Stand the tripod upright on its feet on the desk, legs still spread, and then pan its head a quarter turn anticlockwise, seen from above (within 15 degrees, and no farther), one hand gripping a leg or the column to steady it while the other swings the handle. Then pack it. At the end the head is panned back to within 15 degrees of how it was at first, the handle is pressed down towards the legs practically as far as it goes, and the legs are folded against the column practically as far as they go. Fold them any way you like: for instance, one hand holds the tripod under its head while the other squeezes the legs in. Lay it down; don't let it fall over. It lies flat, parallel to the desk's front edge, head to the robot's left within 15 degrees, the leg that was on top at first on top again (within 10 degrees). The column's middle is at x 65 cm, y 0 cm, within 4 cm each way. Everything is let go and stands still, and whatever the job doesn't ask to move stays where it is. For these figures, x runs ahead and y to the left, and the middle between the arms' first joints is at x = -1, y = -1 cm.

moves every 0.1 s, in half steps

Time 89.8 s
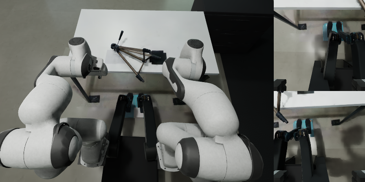C563 R566703374500600503600500494078e559619258 L437707377501600497600499497079e434619264

R481502521500494500500
R464504544502488500500
R451506561502484500500
R453508560502484500500
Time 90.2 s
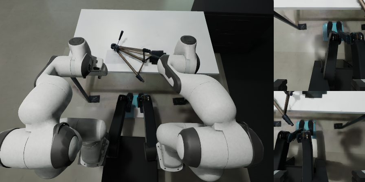C563 R560704381500600504600500502078e560617264 L437707377501600497600499497078e434619264

R455504556502484502500
R453504554502484502500
R455504556500484500500
R453506558500486500500
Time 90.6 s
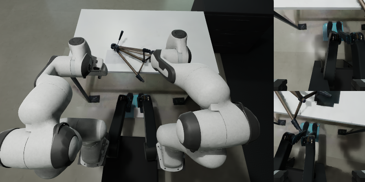C563 R549705394499600505599500515078e560614278 L437707377501600497600499497078e434619264

R468504540500490500500
R470504538502490500495
R464502544502486500495
R449506559502484500500
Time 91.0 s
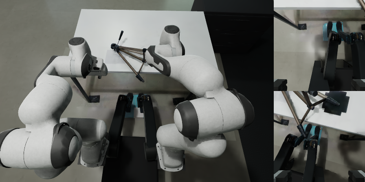C563 R542705403499600507597500525070e559613287 L437707377501600497600499497078e434619264

R468508544500490500500
R474504539502490500500
R466500542502486500500
R449506559502484500500
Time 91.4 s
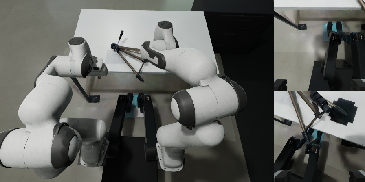C563 R535705410498600508595500532071e558613296 L437707377501600497600499497078e434619264

R468510544500490500500
R472506539500490500500
R464502542502486500500
R449508559502484500500
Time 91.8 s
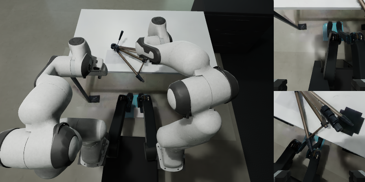C563 R528707419497600509591499541071e556614306 L437707377501600497600499497078e434619264

R468510542500490500500
R474508539500490500500
R466504544502486498500
R451512559502484498500
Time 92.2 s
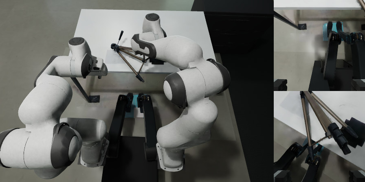C563 R520708428496599510587499549071e554617315 L437707377501600497600499497078e434619264

R468514542500490500500
R472510537500490500496
R466506542502486500500
R451516557502484500500
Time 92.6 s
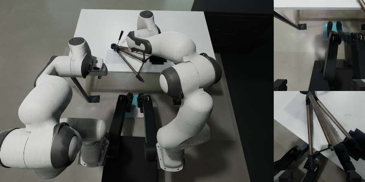C563 R513710437495599510582498557063e551621324 L437707377501600497600499497078e434619264

R468516542500490500505
R474514539500492500500
R466512542502488498500
R451522555502484500500
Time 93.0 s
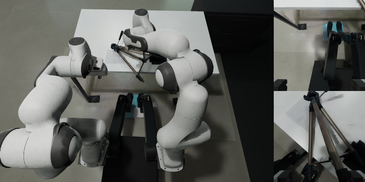C563 R504714447494599511576497565066e548627335 L437707377501600497600499497078e434619264

R468520540500490500500
R474518537500490500500
R470520542500488498500
R453534552502486500500
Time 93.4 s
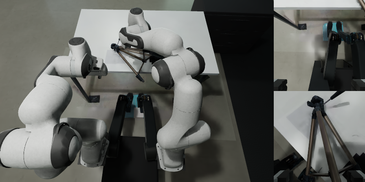C563 R497719456493599511570497571066e545635343 L437707377501600497600499497078e434619264

R470526540500490500500
R476520535500490500500
R470524538502488498500
R458540548502488500500
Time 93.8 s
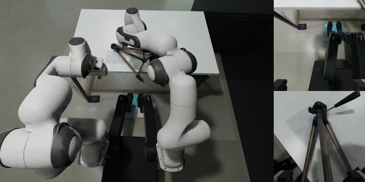C563 R490725464492599512564496577066e542644351 L437707377501600497600499497078e434619264

R470534536500492500500
R481516529500492500496
R483508523500492498500
R477520523500494500500
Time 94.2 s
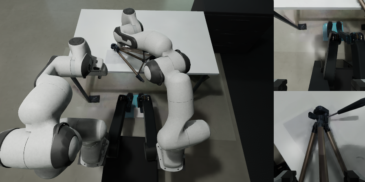C563 R485729469492599512559495580059e539653356 L437707377501600497600499497078e434619264

R483522523500496500505
R489512519502496500500
R491506512
R488508509500496500500
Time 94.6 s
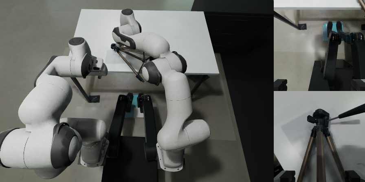C563 R483732472491599513557495582061e537658359 L437707377501600497600499497078e434619264

R493510510
R493508512500496500500
R491508510
R492506506
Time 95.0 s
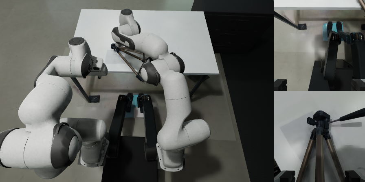C563 R481733474491599512555495583061e536662360 L437707377501600497600499497078e434619264

R498504504
hold
hold
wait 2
R502522500500498498496
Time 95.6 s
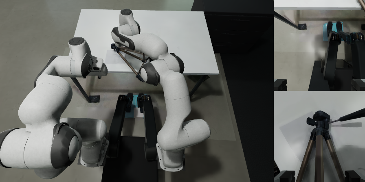C563 R481734474491599512555495583061e536663361 L437707377501600497600499497078e434619264

R504540500
R504554500502500500489
R502548502
R502536500
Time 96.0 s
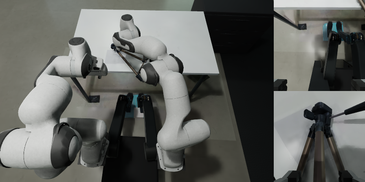C563 R482744474491599513555494583047e535666362 L437707377501600497600499497078e434619264

R500520502
R500516504500500500493
R498516504500500500493
R498520502
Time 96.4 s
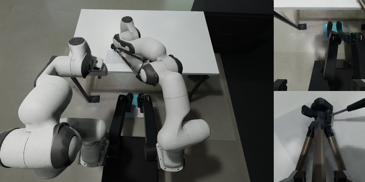C563 R482748475491599512555495583037e535668363 L437707377501600497600499497078e434619264

R498518502502498500507
R498514502
R498514502
R498514502
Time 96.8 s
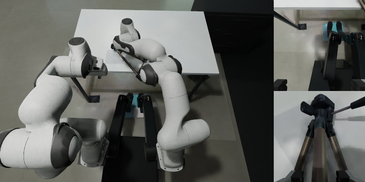C563 R482751475491599513554494584040e535670363 L437707377501600497600499497078e434619264

R498510504
R500504502500500500460
R500500502500500500460
R500500500500500500475
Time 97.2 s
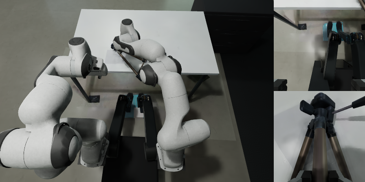C563 R482752475491599513555494584019e535671363 L437707377501600497600499497078e434619265

R500500500500500500481
R500500500500500500481
R500500500500500500481
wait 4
R502476500 L511504511498490494500
R506454498502500504490 L523508523494482490500
R518432493507500512490 L530510533491478488500
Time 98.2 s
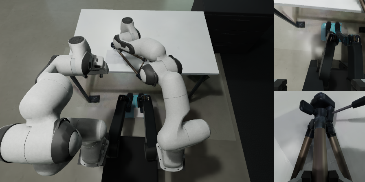C563 R482746476489598514555494583019e536668363 L440709379506600494600495506078e434617269

R529428489511498519490 L530510535491478488500
R533442486511498519490 L525506527493480488500
R531446484511498521490 L525508527493478488496
R527440485513498523490 L530508531493476488500
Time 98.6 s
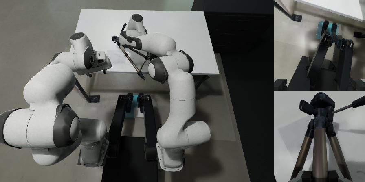C563 R488736474477595521555495583019e544654359 L444710384514599491597488521078e434615277

R529442485513498521490 L528508531493480488500
R535444484513498521490 L530510531493478488500
R531444484515498525490 L532510532493474486500
R527454485513498521490 L525508529493480488500
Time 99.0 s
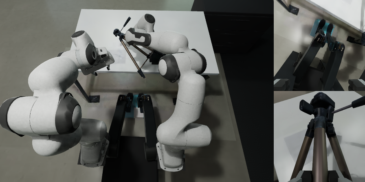C563 R496723472460586531555496583019e556643353 L451712391526596489590481539071e434613287

R533454482513496521490 L528510531493480486500
R531448484517496527490 L532510536491472484500
R527458487513498521490 L525508527494482490500
R533464482511498521490 L528510531494482490500
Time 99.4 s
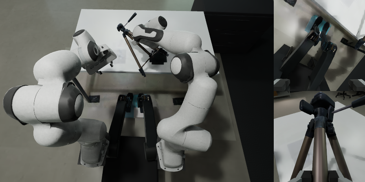C563 R504716470447576537555497583019e568638348 L456714397535593489581476554071e435613296

R525458485517498527490 L534506534491472484500
R545450482524498535490 L542514544491466480500
R555460479520496533490 L540518546489468483500
R543466482520496533490 L540514544491468482496
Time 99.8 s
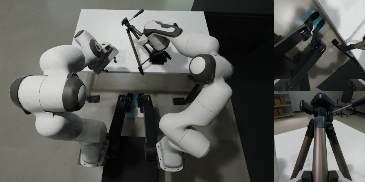C563 R513708467432557545554498584019e586641345 L464717405549587492562472573071e436613305

R539468484522498533490 L540510544489468483500
R541474480522498533490 L540514544491468482500
R545476480522498533490 L540514544491468482500
R547484482522498533490 L540514544491466482500
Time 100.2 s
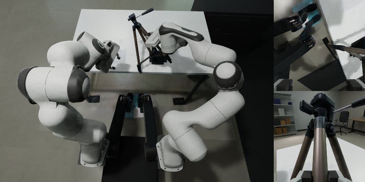C563 R522705464422536550554499584019e607653342 L471719413560580498542471586064e437614312

R543486482522498533490 L540514544489468483500
R545492482524498533490 L540514546489468483500
R547494482524498533490 L540514546491468482500
R549502482522498533490 L540512544491468484500
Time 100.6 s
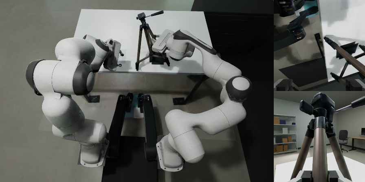C563 R533707460415506553553500585019e625681336 L480722422570571509513475596064e440617322

R549508482522498531490 L540514542491468484500
R547514484521498529490 L540514546491468482496
R545520482521498529490 L540514546491466482500
R531526488515498519490e509542478 L540514544489466483500
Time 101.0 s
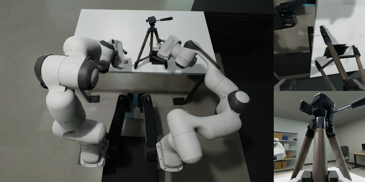C563 R542714456416482551552500585019e631702329 L488725431574563522486483598058e442620329

R518526495509498512490e504504494 L540512544489468483500
R504504502 L536514540491470484500
R500502504 L530512537493474488500
L525508527496480490500
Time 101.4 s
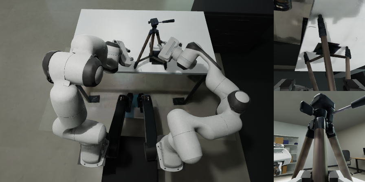C563 R543715456416478550551500586019e632701328 L495727438575557533465492593058e445623334

Re500464506 L513504517498490494500
Re498454508 L509506516498490496500
L511504515498488494500
L515504515498490494500
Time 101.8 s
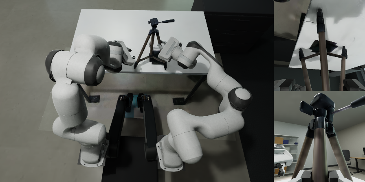C563 R543715456416478550551500586019e631696329 L497728441575555537458495591058e446624336

L513506513498492496500
Re496456506 L507506514498490496500
Re496444508 L511504513498490496500
L513504511498492496500
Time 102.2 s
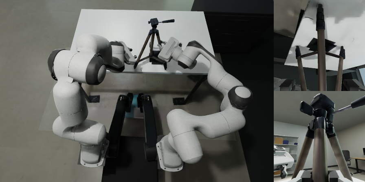C563 R543715456416478550551500586019e631693330 L499729443574553541453498588058e447626338

L508504510
L502504506
Re496478504
Re496476504
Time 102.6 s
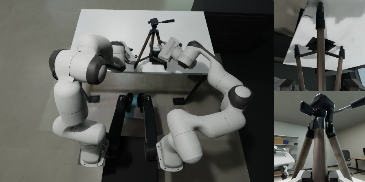C563 R543715456416477550551500586019e631692330 L500729444574553542452499587058e447626339

hold
hold
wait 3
R500502500500502498531
R500502500500502498531
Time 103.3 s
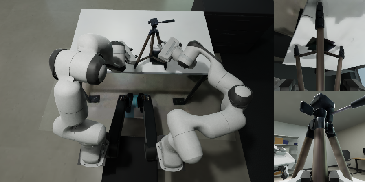C563 R543716456417478551552500585031e631691330 L500729444574553542451499587058e448626339

R500502500500500498529
R500486500502500500508
R502490502
hold
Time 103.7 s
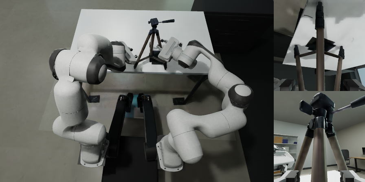C563 R543715456417478551552499585049e631689330 L500729444574553542451499587058e448626339

hold
hold
hold
R519504489
R537508478
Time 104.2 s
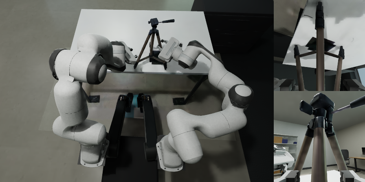C563 R545716456417478551553499585049e631688329 L500729444574553542451499587058e447626339

R552500465501496490500
R552486461503492478500
R533466472502490468505e493392472
R515458483502492466505
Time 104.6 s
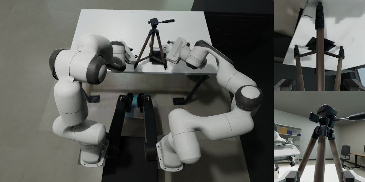C563 R555712449412491547548488587051e632675321 L500729444574553542451499587058e448627340

R503458490502492464500 L512510509500500500496
R507460488502492464500 L527520519
R513460485500492464500 L542534530500498500491
R513458485500492466500 L548536534
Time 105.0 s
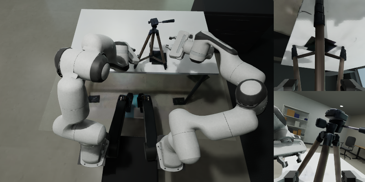C563 R557703448411514543539474589053e625655319 L506734448574553542451499587050e450631344

R509458488502490466500 L542530530500498500490
R509458488502490466500 L535526526500498500494
R511460489502492464500 L525518519500500500493
R512458491502494464500 L523514513
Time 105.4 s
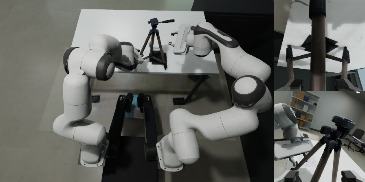C563 R559694446415535539525463589053e615640315 L513739453574553542450499587038e454636350

R510460498500492464500 L510506505500500500461
R512460503500492464500 L502502502500500500461
R515460511502492464500 L498498500500500500479
R511464517502492466500 L498498500500500500481
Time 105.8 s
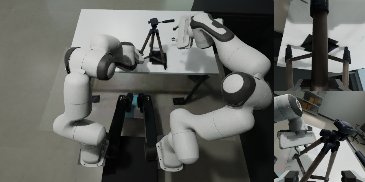C563 R561686447425555535510456589053e604630314 L514740454574553542450500587019e454638351

R509466530500492466500 L498498500500500500481
R510466540500494464500 L498498500500500500481
R511468554502494464500 L498500500
R509474560502494468500 L500504500
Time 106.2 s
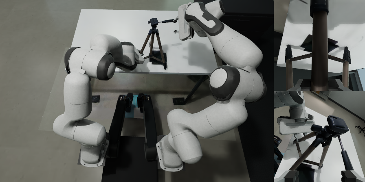C563 R563678456439572534493453588053e594627320 L514740454574553542450499587019e454637351

R508486546499496480500 L500504500
R508488538499496484500 L500506500
R508488536501496482500 L500508500
R502484540501498482500 L500508500
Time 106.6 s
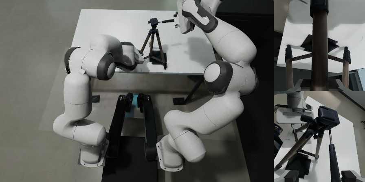C563 R564675464448579533484453587053e592629327 L514740454574553542450499587019e454638351

R502490532499498486500 L500510500
R507496518500500492500 L500510500
R507496516500500494500 L500510500
R503494514500498492500 L500512500
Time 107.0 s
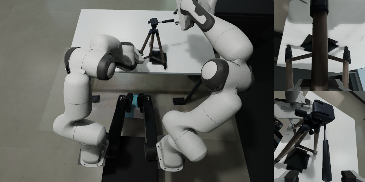C563 R565674468453582533481454587053e591631331 L514740454574552543450499587019e454638351

R499492518500498492500 L500512500
R501494516500500494500 L500512498
R505496514500500494500 L500512498
R503496514500500492500 L500514498
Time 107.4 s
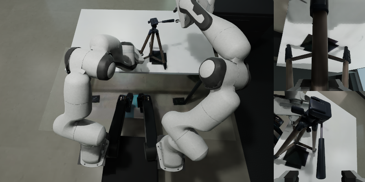C563 R565673471456584533478455586053e590633334 L514740454574552543450499587019e454638351

R501496512 L500514498
R500498506 L500514498
L500514498
L500514498
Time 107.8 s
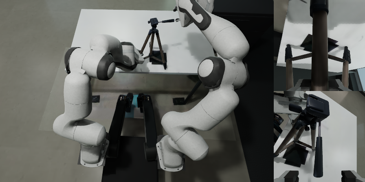C563 R565673472458585533477455586053e590634335 L514740454574552543450499587019e454638351

L500514498
L500514498
L500514498
L500514498
L500514498
L500514498
L500514498
L500514498
L500514498
L500514498
R494512504500500500496 L500514498
R488524509 L500514498
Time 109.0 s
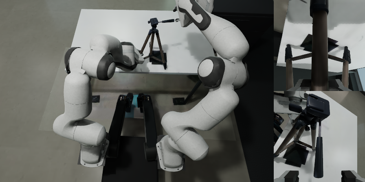C563 R564674473458585532477456587049e590634336 L514740454574552543450499587019e454638351

R481538513500500500495 L500514498
R481544515500500500496 L500514498
R481544515500500500495 L500514498
R481544517500502500495 L500514498
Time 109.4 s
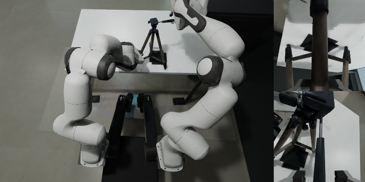C563 R560683475457585532477456587037e590637339 L514740454574552543450499587019e454638351

R483536513500502498495 L500514498
R485530511502502498495 L500514498
R494514504502500500495 L500514498
R502506502500500500495 L500514498
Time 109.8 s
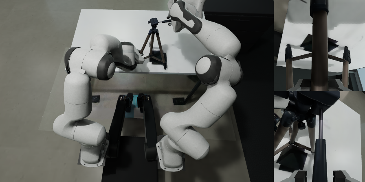C563 R557688477458585532477456587027e589639342 L514740454574552543450499587019e454638351

R504500500500500500495 L500514498
R502498500500500500495 L500514498
R500500500500500500495 L500514498
R500500500500500500495 L500514498
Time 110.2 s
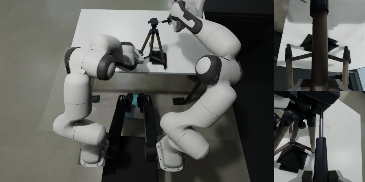C563 R557688477458585532477456587018e589639342 L514740454574552543450499587019e454638351

R500500500500500500495 L500514498
R500500500500500500495 L500514498
R500500500500500500495 L500514498
R494500508504492496509 L500514498
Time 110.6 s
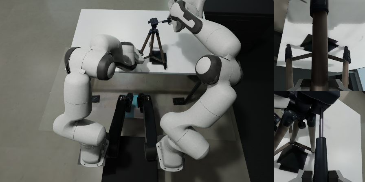C563 R557688477458585532477456587018e589639342 L514740454574552543450499587019e454638351

R491500518510484492500 L500514498
R481500529511476487500 L500514498
R478500533513474485500 L500514498
R472500535513472485500 L500514498
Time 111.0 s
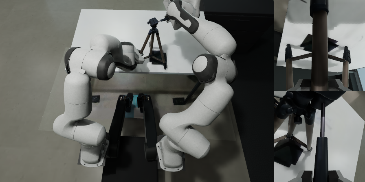C563 R553688483461586533457451576018e587643347 L514740454574552543450499587019e454638351

R470500534515470485500 L500514498
R466498532513470483500 L500514498
R465498530513470483500 L500514498
R463498526513470483500 L500514498
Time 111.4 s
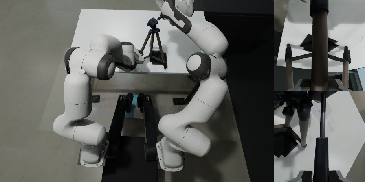C563 R547688488463587533438451561018e583648353 L514740454574552543450499587019e454638351

R463498522513470485500 L500514496
R461498518513470483500 L500514496
R461498516513470483500 L500514496
R461498512511470483500 L500514496
